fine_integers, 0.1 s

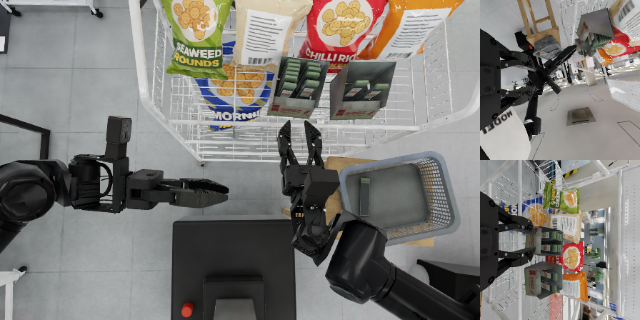R 444 -147 95, 92 -5 -39, -6 -100 1, 35. L 293 22 194, -9 -100 1, -28 4 96, 43. Camera 300 6 697, 11 -3 -99, -2 -100 3
44392,-14695,9500,25832,-644,17207,3518,29306,2239,19379,15323,-2921,1475,4275

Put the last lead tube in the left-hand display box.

41342,-19426,7285,27757,590,14425,3411,29312,2230,19387,15323,-2924,1477,4346
